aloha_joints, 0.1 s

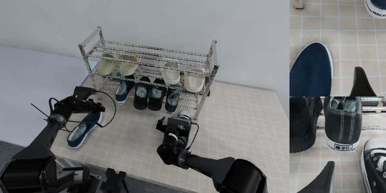R joints 61 103 -52 88 -57 -52, 343 -49 145, 92 -4 -38, -3 -100 5, 94. L joints 18 66 -46 -25 40 32, 303 338 174, 60 -7 -79, -1 -100 7, 39. Camera -96 -20 789, 65 18 -74, 27 -96 0
[0.306, 1.159, -0.806, -0.440, 0.705, 0.557, 0.39, 1.065, 1.800, -0.916, 1.540, -0.987, -0.907, 0.94]

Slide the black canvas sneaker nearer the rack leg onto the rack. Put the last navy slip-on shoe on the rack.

[0.446, 1.083, -0.727, -0.530, 0.772, 0.731, 0.40, 1.121, 1.762, -0.835, 1.562, -1.024, -0.851, 0.95]
